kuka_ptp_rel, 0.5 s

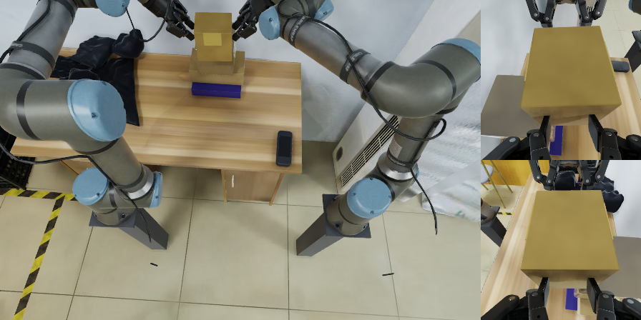R joints -50 -104 -83 -58 120 -46, 522 11 362, -3 64 -77, 100 4 -1, 51. L joints -87 -91 -92 -86 52 90, 515 158 362, 3 -64 -77, -100 -5 1, 50. Camera -306 -23 1065, 44 0 -90, 4 -100 2

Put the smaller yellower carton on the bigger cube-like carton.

R: PTP_REL {A1 -1.20, A2 -2.72, A3 3.44, A4 -0.50, A5 -0.05, A6 0.13}
R: GRIP(50.5)
L: PTP_REL {A1 0.01, A2 -4.19, A3 4.73, A4 -1.45, A5 0.05, A6 1.76}
L: GRIP(50.4)
